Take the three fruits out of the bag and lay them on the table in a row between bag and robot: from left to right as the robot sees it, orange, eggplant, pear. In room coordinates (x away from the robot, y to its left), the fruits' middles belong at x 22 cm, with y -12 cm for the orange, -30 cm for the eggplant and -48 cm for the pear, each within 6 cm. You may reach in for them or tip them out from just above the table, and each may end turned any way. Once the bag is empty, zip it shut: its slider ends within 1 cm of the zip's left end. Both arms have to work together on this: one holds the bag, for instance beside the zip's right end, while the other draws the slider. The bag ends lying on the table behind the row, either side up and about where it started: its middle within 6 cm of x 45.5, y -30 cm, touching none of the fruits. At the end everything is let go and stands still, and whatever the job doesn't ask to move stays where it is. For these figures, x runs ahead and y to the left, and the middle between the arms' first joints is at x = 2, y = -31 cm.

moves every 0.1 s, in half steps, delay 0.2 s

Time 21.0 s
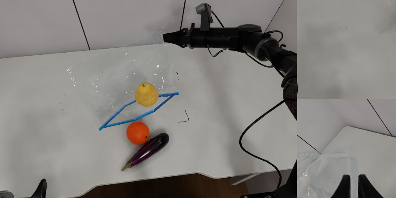C560 R511622376407525526536561571007 L430623269493556582600502508100

R496466499503502506494
R496466499503502506494
R496466499503502506494
R496466499503502506494
R496466499503502506494
R496466499503502506494
R496470499503502506494
R496476499
R498484502
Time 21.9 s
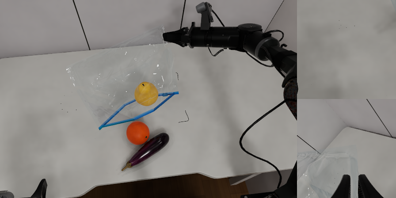C560 R510619376407524526536560571007 L430623269493556582600502508100

R498490502
R500492502
R500492502
R500492502
R500492502
R500492502
R500494502
R500496500
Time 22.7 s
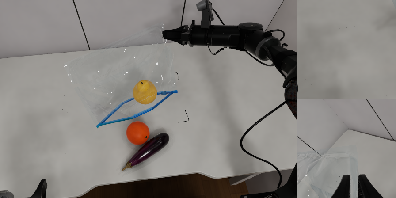C560 R510618376406523527535561571007 L430623269493556582600502508100

hold
hold
hold
hold
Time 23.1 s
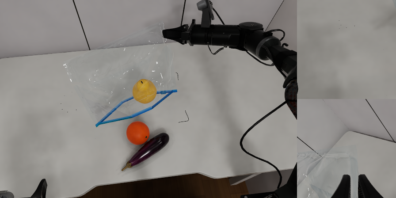C560 R510617376406522527535561572007 L430623269493556582600502508100

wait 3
R531502498498506498494
R561504498497512496494
R557504498499510496494
R570506501499514494494
R577510498497514494494
R561510496497510494494
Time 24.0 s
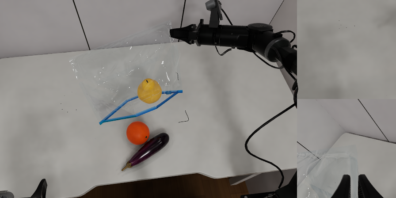C560 R518616375408523532539561569007 L430623269493556582600502508100

R569512497497512494494
R577514494497514494494
R559512494497510494494
R568512493497510494494
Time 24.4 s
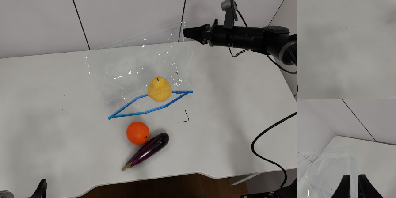C560 R529616375412526539546561564007 L430623269493556582600502508100

R576512492497512494494
R558514490497508496494
R562518486497510494494
R567520479499510494494
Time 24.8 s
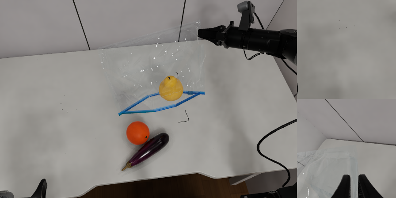C560 R540616376416528546553561559007 L430623269493556582600502508100

R575526470501512492494
R579530466505512491494
R574534460509512491494
R568532457511510493494
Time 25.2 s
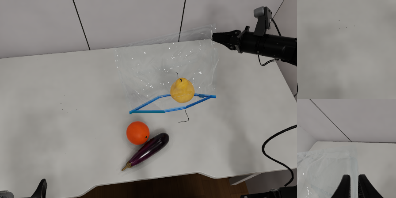C560 R551619372421531553559558555007 L430623269493556582600502508100

R558526455513510494494
R550518456513510494494
R533512468509506495494
R516500470513502496494
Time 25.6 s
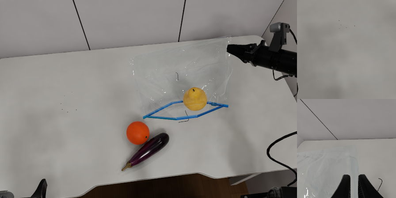C560 R561623365426531560566552554007 L430623269493556582600502508100

R504492468517498496494
R499490466517498496494
R498490469515498496494
R497494475512498498494
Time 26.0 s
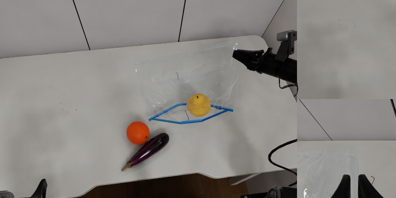C560 R563622361428528564568545557007 L430623269493556582600502508100

R499496480510498497494
R499496480508496497494
R499496480508498497494
R499496480508498497494
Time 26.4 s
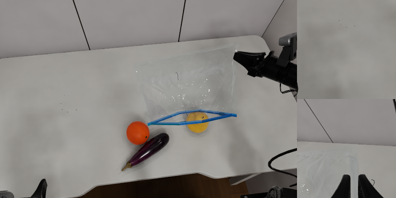C560 R563621358428525565569540561007 L430623269493556582600502508100

R498500484506498499494
R499502490
R501506494
R501506494
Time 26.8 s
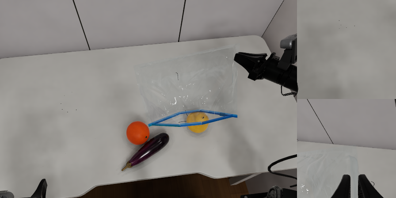C560 R562619356428524566569536562007 L430623269493556582600502508100

R501506494
R501506494
R501506494
R501506494
R501506496
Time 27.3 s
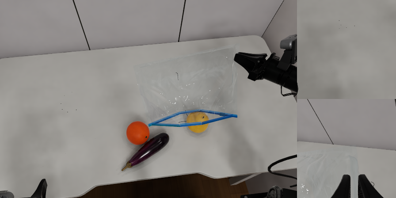C560 R562619356428523566569536562007 L430623269493556582600502508100

R500504498
hold
R502504500
R502504500
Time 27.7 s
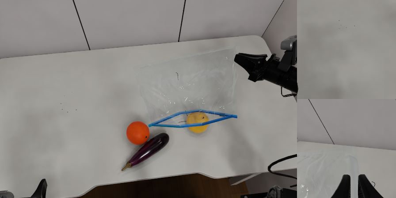C560 R562619355428523566569536563007 L430623269493556582600502508100

R500504500
R500504500
R500504500
R500504500
R500504500
R500504500
R501492508496498501494 L517486521504506488500
R502482516491498505494 L535472541509512477500
R502480516491498505494 L537468543509512475500
R501476524487498506494 L544460548512514471500
R500472530485498506494 L549456555512516467500
R500476528487498504494 L540460546512514473500
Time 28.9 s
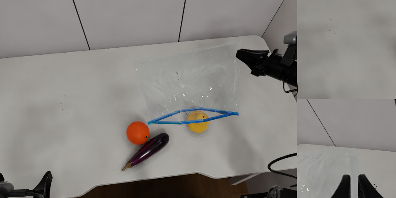C560 R563616358427523565568540562007 L435620274503554584600491502100

R495476536483498508494 L544458548512512469500
R492474545479498507494 L552454551511512463500
R493480537481500506494 L543462542508508469500
R486490541475504507494 L547460543507508467500
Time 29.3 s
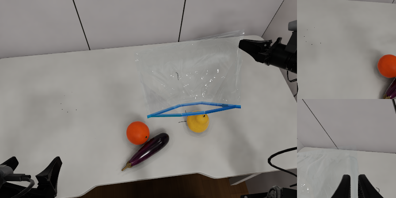C560 R563611363426525562565547559007 L442615282518549586597475494100

R481500548471506506494 L552458547505510462500
R484504542475506505494 L541464538506508471500
R478516545473508504494 L545462540505506466500
R471526551469510504494 L550462545501506460500
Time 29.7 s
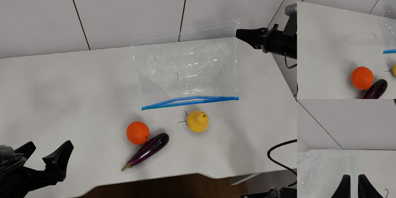C560 R560608369425529559563558551007 L449610289531543585590459488100

R460534557463514505494 L561460555500506454500
R457538561459516507494 L563460557499504449500
R456540559459516507494 L563464557497500451500
R456542557459516507494 L561466557493498451500
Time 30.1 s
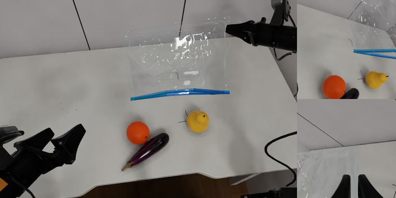C560 R554613377426538556563569536007 L458606296543536583579440486100

R457546549459516507494 L561472557491494450500
R460548541459516505494 L561478557490494452500
R462552527459518505494 L561488555488490452500
R463554517461518503494 L561494555486488454500
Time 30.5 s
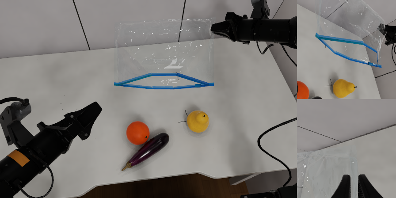C560 R547620383428547551561578514007 L469604305550529582560421491100

R464558509461518503494 L561506553484484455500
R467558504461518503494 L560512552484482457500
R467558502463516503494 L558526548481478459500
R466558499464516501494 L559534544481476461500
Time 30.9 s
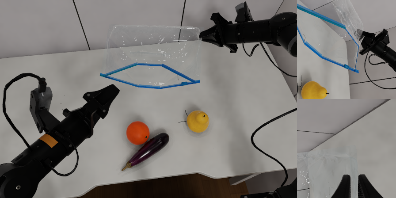C560 R540630383430557543559580490007 L479606313551526582540408503100

R477540503476512499494 L538522529488482472500
R479536503478512499494 L535528523491480477500
R479534505480512501494 L536534519491478481500
R477534505480512501494 L536538517491478481500
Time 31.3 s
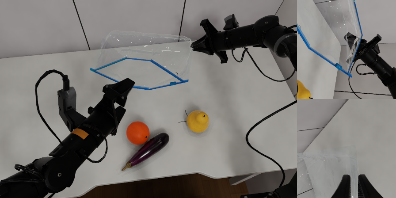C560 R536638381431563536556577471007 L487613319546526585524404517100

R479532505482510500494 L527538512492480485500
R483524506486508498494 L519530507498482488500
R487518506490506499494 L516524502499484492500
R489514507494506499494 L512520502499486494500
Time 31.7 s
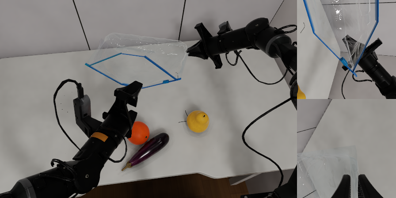C560 R533644381432567531554574459007 L492621321539528588514404524100

R489512507496504499494 L510516501499490494500
R489510507496504499494 L510512501501492496500
R491510507496504497494 L510510501501492496500
R491508507496504497494 L510510501501492496500
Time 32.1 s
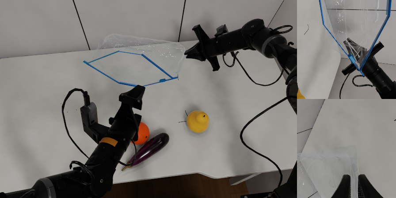C560 R532646380432568529552572454007 L494625320534528590510404526100

R491508507496504497494 L508512501501492496500
R491506507 L506508501501494496500
R493504507 L506502501
R495500507 L504496501
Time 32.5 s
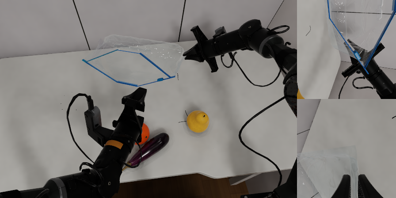C560 R531648380433569528551570451007 L495627320531528591507404527100

R497500508 L504496501
R497500508 L502496500
R497500508 L504496501
R497500508 L504496501
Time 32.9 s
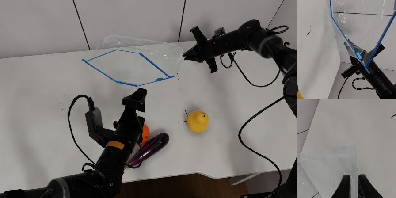C560 R531648380433569528551570450007 L495627320530528591506404527100

R497500508 L502496500
R497498508 L502496500
R497498506 L502496502
R499500504 L502496502
R499500504 L502496500
R499500504 L502496500
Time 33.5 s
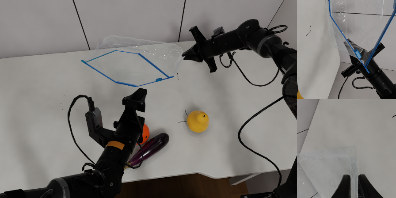C560 R530648380433569528552570451007 L495627320530528591506404527100

R499500504 L502496500
R501500504 L502496500
R501500504 L502496500
L502496502
hold
R501498504
hold
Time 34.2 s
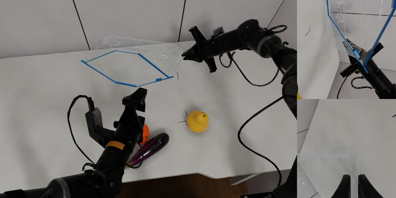C560 R530648380433569528552570451007 L495627320530527591506404527100

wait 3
L519502525
L536502547
L536502547
L539504552498502498500
L545506558
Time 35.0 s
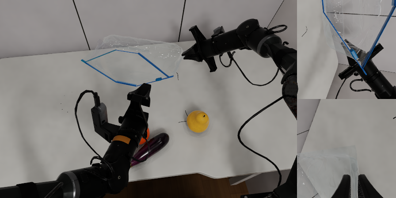C560 R530648381433569528552570451007 L499627326529527592506404526100

L536506545
L532508547
L527510552
L526512558
